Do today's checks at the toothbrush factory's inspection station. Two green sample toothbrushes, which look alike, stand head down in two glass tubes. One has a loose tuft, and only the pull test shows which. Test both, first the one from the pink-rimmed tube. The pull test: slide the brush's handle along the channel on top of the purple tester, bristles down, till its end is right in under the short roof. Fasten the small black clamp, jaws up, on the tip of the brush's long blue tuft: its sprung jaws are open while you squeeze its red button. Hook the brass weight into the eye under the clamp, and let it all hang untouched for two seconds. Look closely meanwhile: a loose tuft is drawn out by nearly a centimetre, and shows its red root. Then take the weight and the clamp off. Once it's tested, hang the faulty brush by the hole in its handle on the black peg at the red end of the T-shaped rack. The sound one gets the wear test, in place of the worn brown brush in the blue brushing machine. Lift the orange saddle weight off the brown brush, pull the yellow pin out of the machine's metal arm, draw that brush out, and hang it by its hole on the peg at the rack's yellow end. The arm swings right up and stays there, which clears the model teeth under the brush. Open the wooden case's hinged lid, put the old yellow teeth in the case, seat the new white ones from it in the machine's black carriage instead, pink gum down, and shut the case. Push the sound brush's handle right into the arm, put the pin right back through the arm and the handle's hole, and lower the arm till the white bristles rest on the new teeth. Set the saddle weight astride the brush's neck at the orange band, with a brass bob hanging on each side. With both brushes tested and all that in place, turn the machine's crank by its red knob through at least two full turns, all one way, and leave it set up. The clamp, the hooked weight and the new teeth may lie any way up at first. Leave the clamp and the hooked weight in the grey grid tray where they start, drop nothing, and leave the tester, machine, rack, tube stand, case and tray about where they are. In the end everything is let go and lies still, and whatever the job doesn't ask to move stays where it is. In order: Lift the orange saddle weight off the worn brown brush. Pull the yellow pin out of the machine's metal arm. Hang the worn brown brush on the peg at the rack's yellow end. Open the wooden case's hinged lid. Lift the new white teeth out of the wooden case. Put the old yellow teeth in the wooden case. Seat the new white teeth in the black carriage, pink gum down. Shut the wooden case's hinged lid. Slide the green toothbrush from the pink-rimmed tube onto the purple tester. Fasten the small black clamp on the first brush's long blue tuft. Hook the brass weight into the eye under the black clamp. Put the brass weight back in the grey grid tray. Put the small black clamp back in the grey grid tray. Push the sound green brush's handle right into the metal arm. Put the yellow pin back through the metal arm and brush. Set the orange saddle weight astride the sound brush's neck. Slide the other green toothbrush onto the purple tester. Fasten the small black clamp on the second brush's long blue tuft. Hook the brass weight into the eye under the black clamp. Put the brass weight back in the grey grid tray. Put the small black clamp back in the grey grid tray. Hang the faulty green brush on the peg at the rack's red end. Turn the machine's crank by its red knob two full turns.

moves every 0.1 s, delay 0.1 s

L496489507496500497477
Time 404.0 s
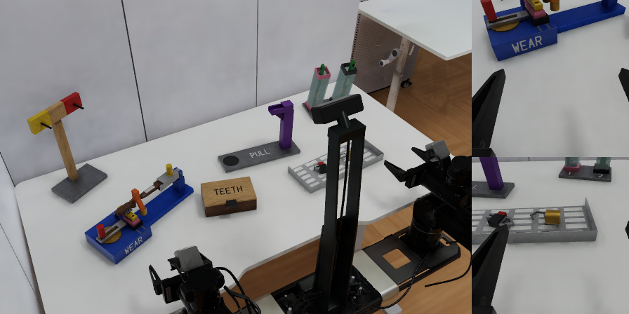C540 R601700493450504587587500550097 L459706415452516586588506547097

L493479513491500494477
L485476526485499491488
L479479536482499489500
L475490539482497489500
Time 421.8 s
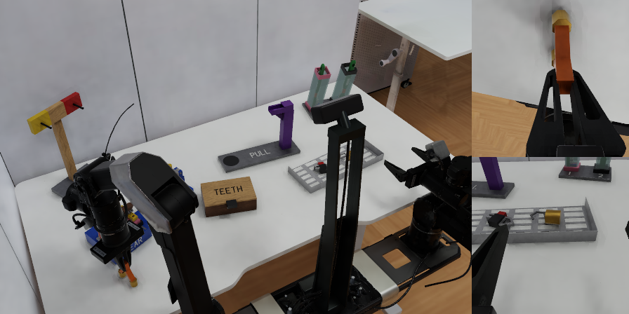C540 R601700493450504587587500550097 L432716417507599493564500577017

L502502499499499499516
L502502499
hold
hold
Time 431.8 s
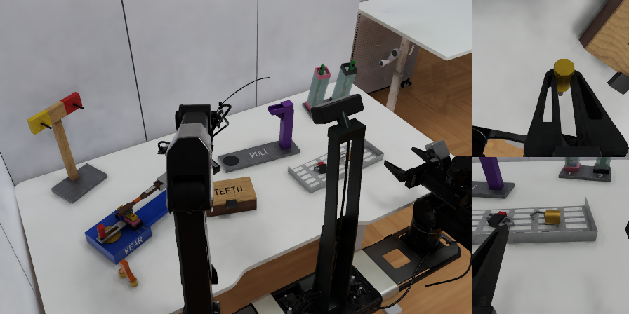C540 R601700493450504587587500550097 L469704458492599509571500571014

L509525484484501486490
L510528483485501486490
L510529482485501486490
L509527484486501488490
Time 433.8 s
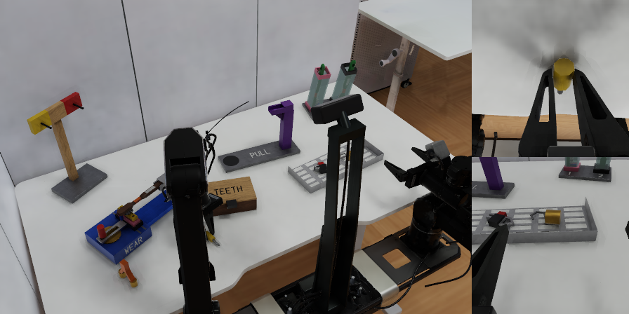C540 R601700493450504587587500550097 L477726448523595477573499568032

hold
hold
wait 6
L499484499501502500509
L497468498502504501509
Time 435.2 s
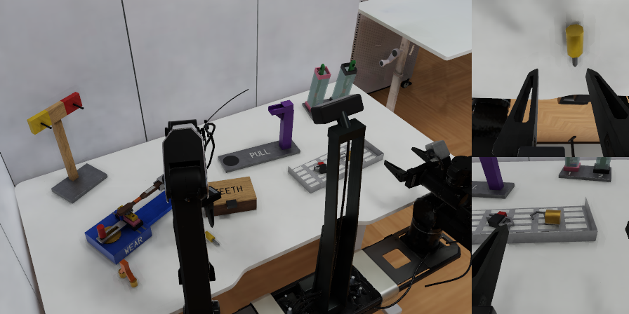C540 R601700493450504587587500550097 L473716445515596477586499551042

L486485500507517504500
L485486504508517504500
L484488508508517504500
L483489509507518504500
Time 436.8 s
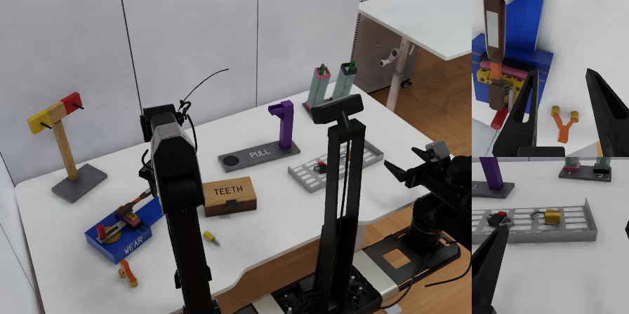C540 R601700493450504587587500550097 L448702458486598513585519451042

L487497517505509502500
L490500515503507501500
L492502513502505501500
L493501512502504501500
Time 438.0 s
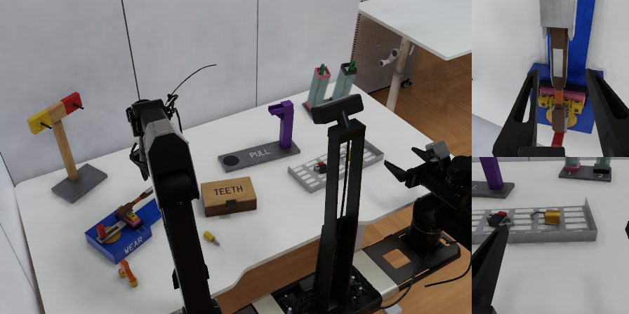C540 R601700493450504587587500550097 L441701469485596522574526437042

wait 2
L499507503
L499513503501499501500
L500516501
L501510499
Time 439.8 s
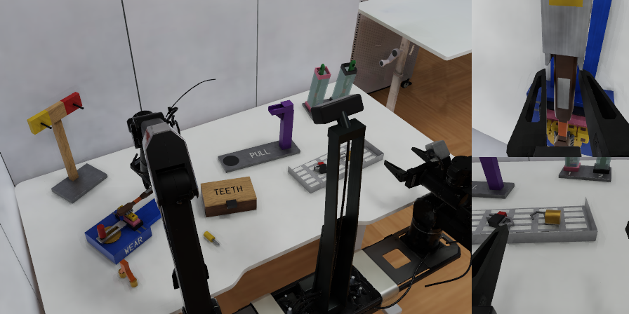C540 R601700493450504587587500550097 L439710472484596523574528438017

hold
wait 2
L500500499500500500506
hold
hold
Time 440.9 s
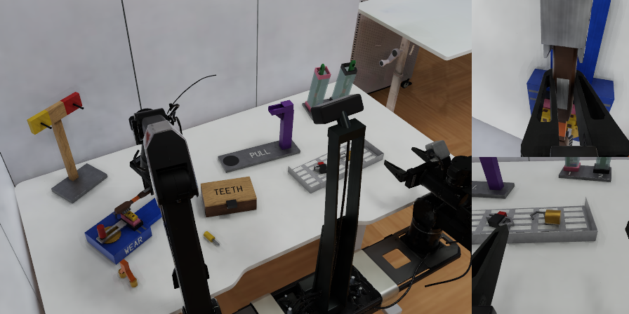C540 R601700493450504587587500550097 L439708471477596516573528438017

L498490498493501505500
L492491491496501503500
L487492484
L485493480
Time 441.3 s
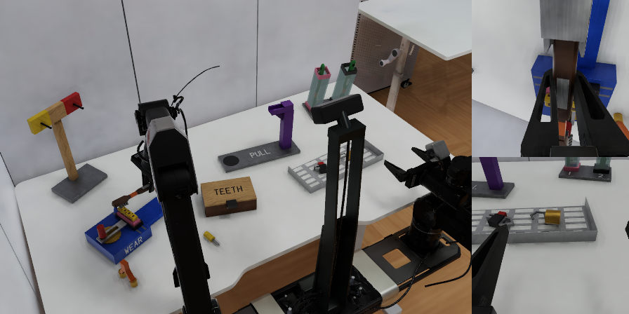C540 R601700493450504587587500550097 L436706468473596509571526434017

L487493482
L493494490
L495494493
L495495493
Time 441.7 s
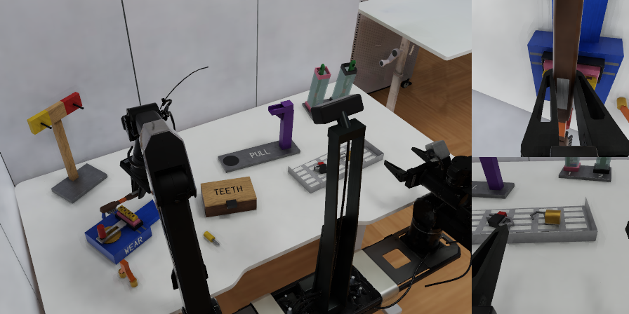C540 R601700493450504587587500550097 L432704463472596508571526435017

L494495492
L495495494
L496495496
L496496496
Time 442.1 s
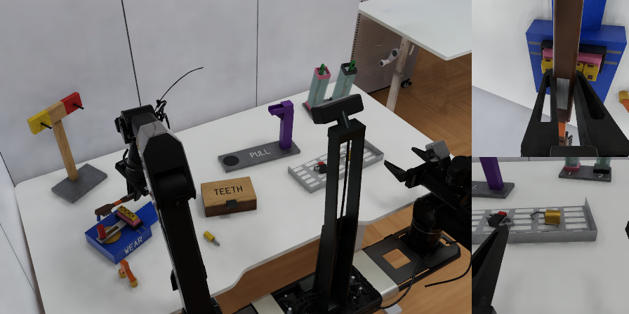C540 R601700493450504587587500550097 L430704460472596508571526435017

L496496495
L496496496
L498497499501500501490
L500497501
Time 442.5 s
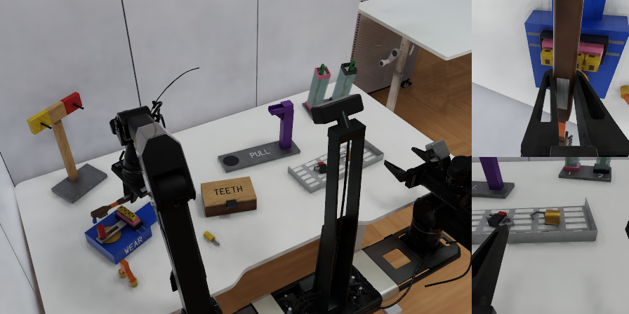C540 R601700493450504587587500550097 L429703458472596508571526435017

L501498501
L501498501
L501498502
L500498502
hold
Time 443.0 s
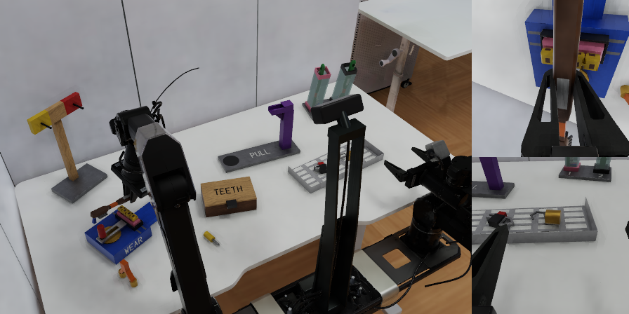C540 R601700493450504587587500550097 L428703458472596508571527435017

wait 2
L496497502505497500490
L493495504510494501490
L490492505514491502490
L489490505516490503490
L488490505517490503490
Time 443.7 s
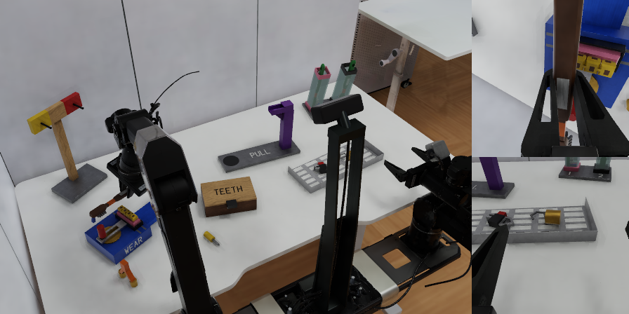C540 R601700493450504587587500550097 L425700461467592522576539449017

L488490504517490503490
L488490504516490503490
L488490505516490503490
L488490505516490503490
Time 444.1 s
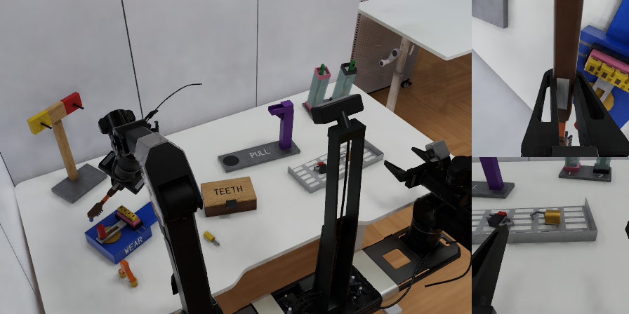C540 R601700493450504587587500550097 L420696464460583537580552471017

L489491505516490503490
L489491505517491503490
L489492505517491503490
L488492505516490502490
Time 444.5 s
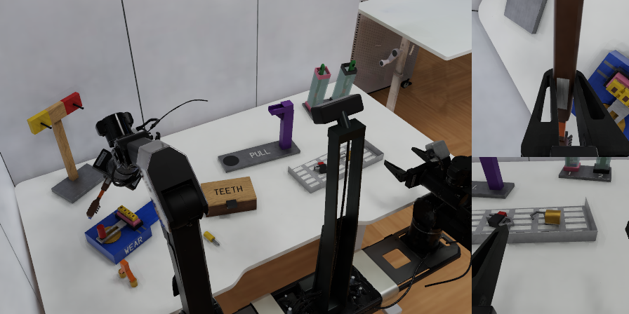C540 R601700493450504587587500550097 L415692467451571550580559495017

L488492506516490502490
L489493507516490503490
L491494507516491503490
L491495508515491503490
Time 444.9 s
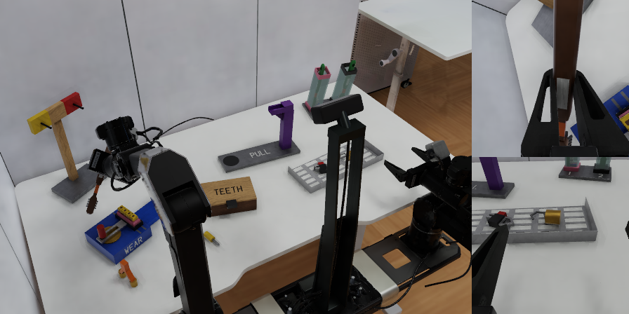C540 R601700493450504587587500550097 L410689471441556558577560521017

L490496508515490502490
L490497509515491502490
L490498509515491502490
L490500509515491502490
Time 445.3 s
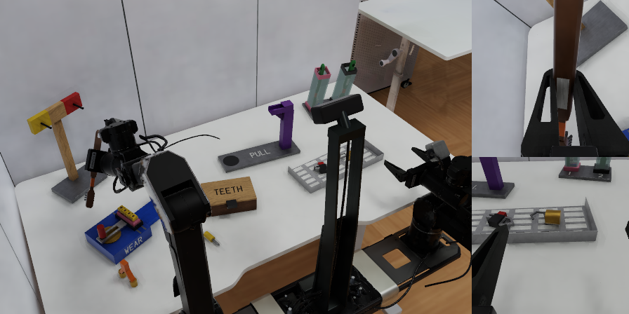C540 R601700493450504587587500550097 L406684473431541560571556543017

L491500510514491502490
L491501510514491502490
L490500511515491502490
L490501511515491502490
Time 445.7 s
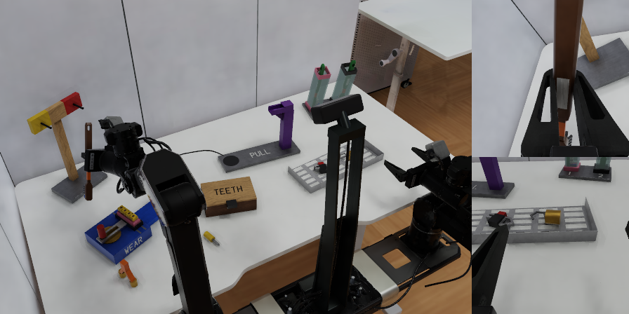C540 R601700493450504587587500550097 L401681477420522556560544567017

L490502512514491502490
L490503513514492501490
L490502513515492501490
L490501513515491502490
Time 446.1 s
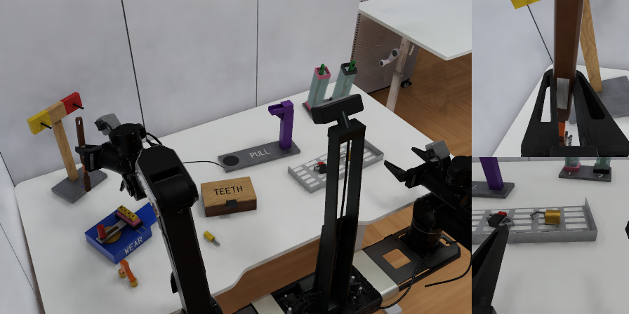C540 R601700493450504587587500550097 L397678480413507548548528583017

L490500514515491502490
L490501514514491502490
L491502513512492502490
L494504511508495501490
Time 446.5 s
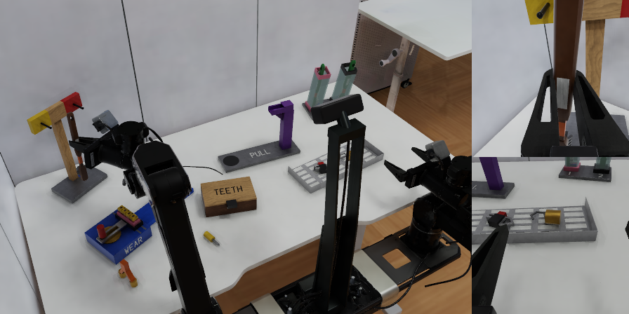C540 R601700493450504587587500550097 L393676483407494536535510593017

L495504509507496501490
L495502508508496501490
L495502508508496501490
L495503504504497500490
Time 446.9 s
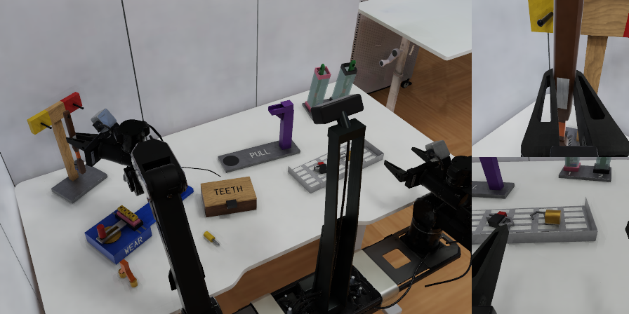C540 R601700493450504587587500550097 L391675485405489529529500596017

L495504500
L495503498
L497502498
L498502499
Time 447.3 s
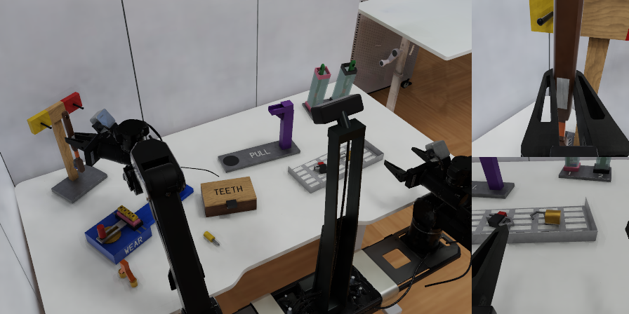C540 R601700493450504587587500550097 L390676486405489528528499596017

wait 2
L499502500
L500502500
hold
L493509496
L487517493499502499490
L483521490499502499490
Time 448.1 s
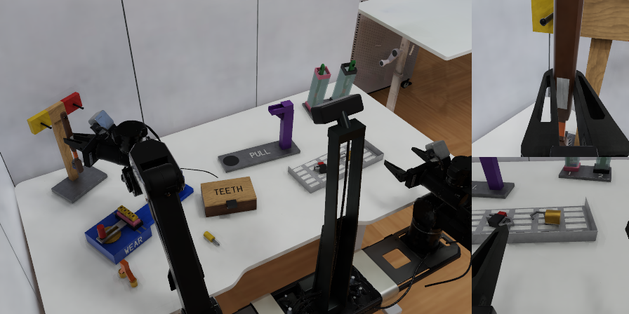C540 R601700493450504587587500550097 L388677485405489530530498595017

L485519490
L488515492499501499490
L494510497
L497504498
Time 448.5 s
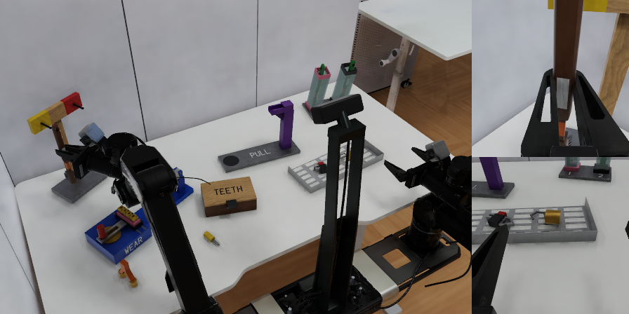C540 R601700493450504587587500550097 L383683482406490532532499595017

L497500502
L494500505
L494500504
L495500504
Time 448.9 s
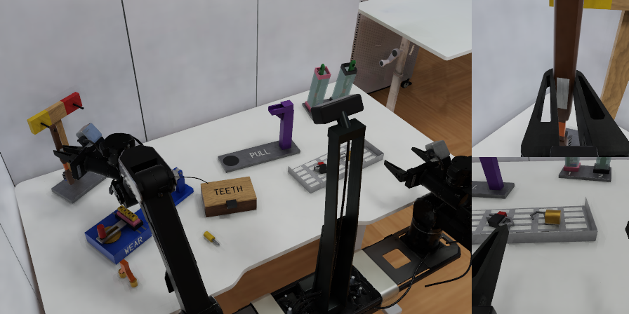C540 R601700493450504587587500550097 L382683483406490532532499595017

L494500504
L494500504
L494501504
L494501505
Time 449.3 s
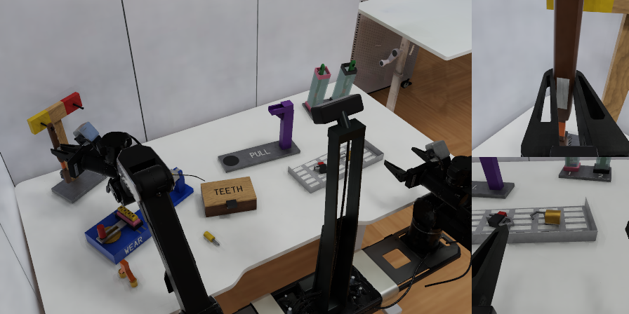C540 R601700493450504587587500550097 L380683484406490532532499595017

L494500504
L497500502
hold
hold
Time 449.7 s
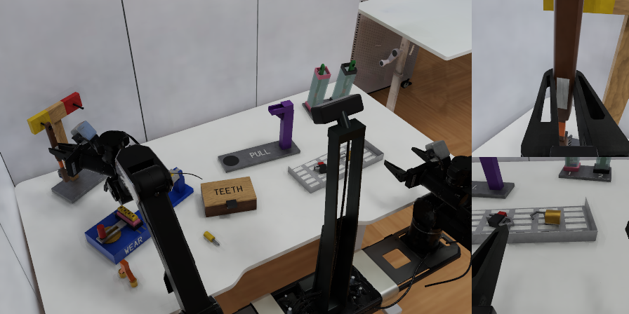C540 R601700493450504587587500550097 L378683485406490532532500595017

hold
L497501502
L495501504
L493502505
L493503504
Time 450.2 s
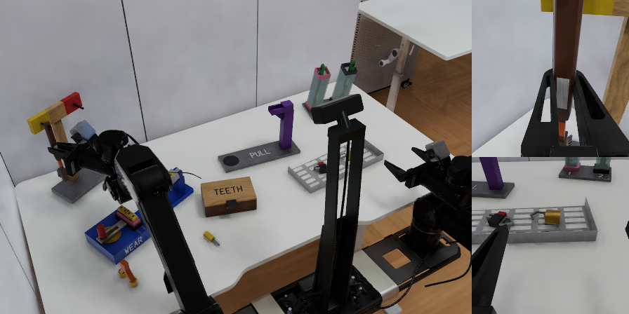C540 R601700493450504587587500550097 L377683486406490532532499595017

L494503504
L496502502
L498501501
L499500500500500501518
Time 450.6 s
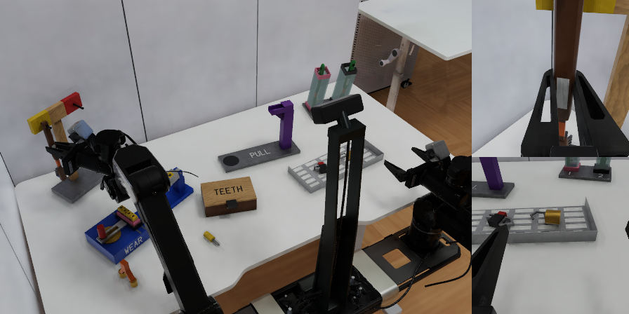C540 R601700493450504587587500550097 L376684487406490532532499595017

L499500500501500501518
L500500500500500500512
hold
hold
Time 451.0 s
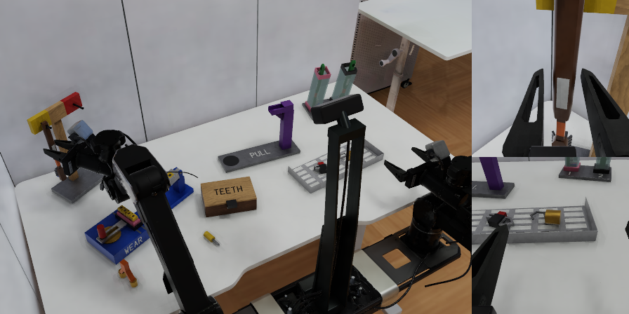C540 R601700493450504587587500550097 L375684487406490532532499595033

hold
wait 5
L514501496501500499510
L529502492501501499510
L530501493501501499506
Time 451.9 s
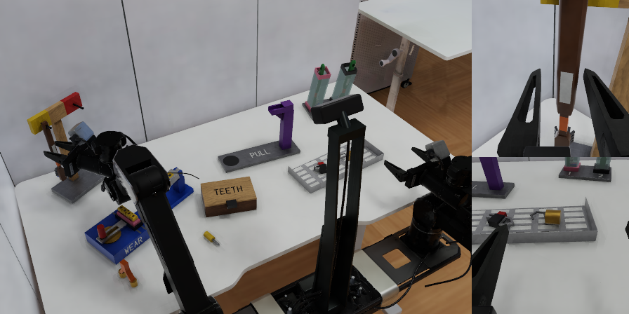C540 R601700493450504587587500550097 L379685485406491532532499595042

L532501494503502494500
L534504492504503489500
L536503492503503489500
L536500491505503489500
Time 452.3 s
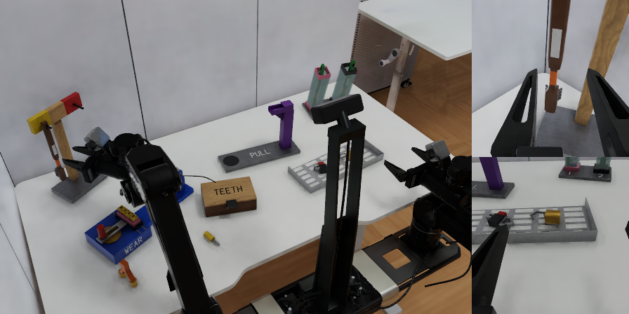C540 R601700493450504587587500550097 L391688483406501534534491594043

L537502490506504488500
L532501491504503490500
L532501491504503489500
L535503491505503487500
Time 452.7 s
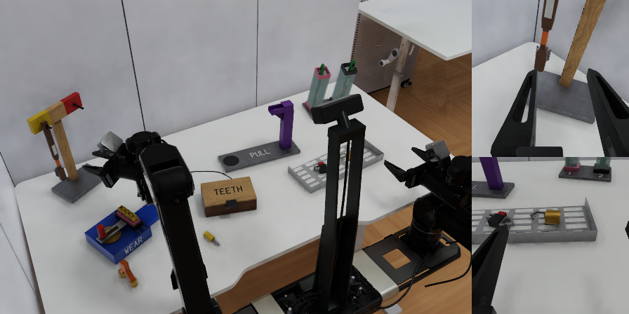C540 R601700493450504587587500550097 L404691480409515538535478591043

L532501492504503489500
L532500493504503490500
L535503491505503488500
L532504492504504489500
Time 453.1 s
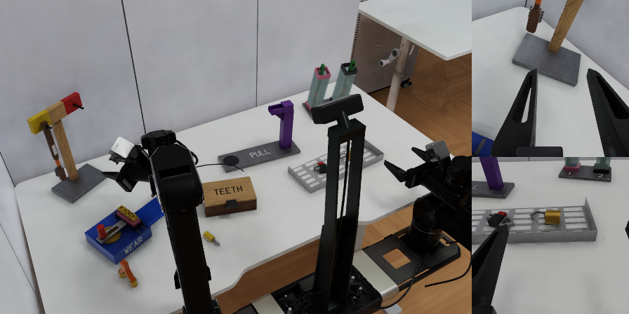C540 R601700493450504587587500550097 L416694478414528543533466588043

L532503492504504489500
L535504491505504487500
L531503493504504489500
L531503492505503489500
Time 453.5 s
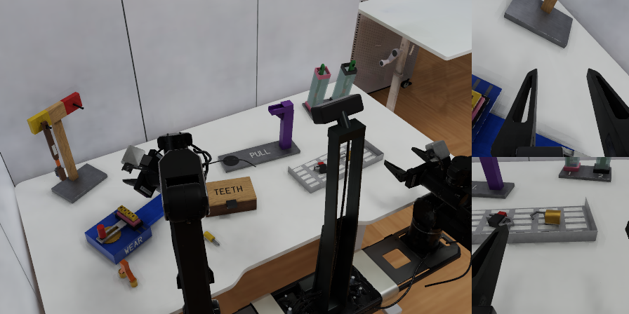C540 R601700493450504587587500550097 L428697475422539548530456585043

L535506492505503487500
L532505493503504489500
L532504493504504489500
L534505491505504487500
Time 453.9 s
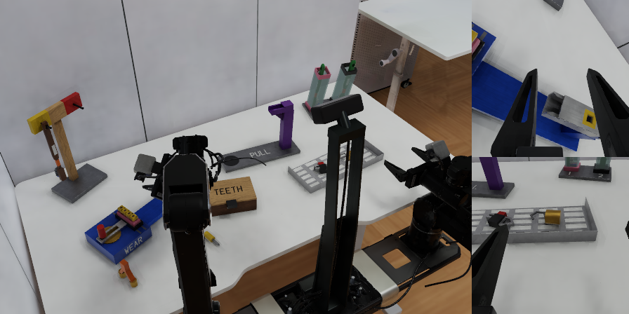C540 R601700493450504587587500550097 L439699472430548553525447581043

L531505492504504489500
L531505492504504489500
L535507492505504487500
L531506492504504490500
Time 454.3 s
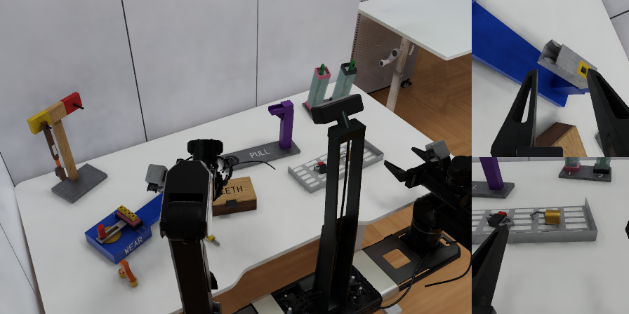C540 R601700493450504587587500550097 L453702469443556560517436575043

L531506492504504490500
L535507491504504487500
L531506491503504489500
L531506492504504489500
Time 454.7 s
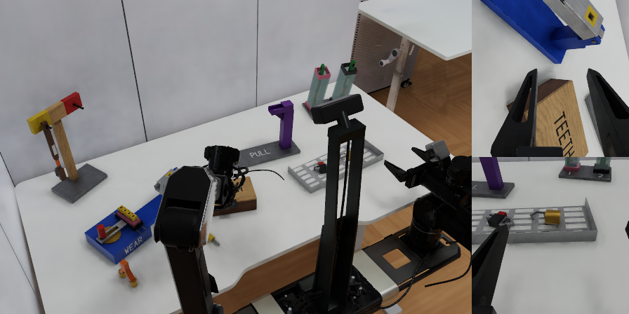C540 R601700493450504587587500550097 L464704467454560565510430571043

L534508491505504487500
L531507492504504489500
L529506492504504490500
L529506493504504489500
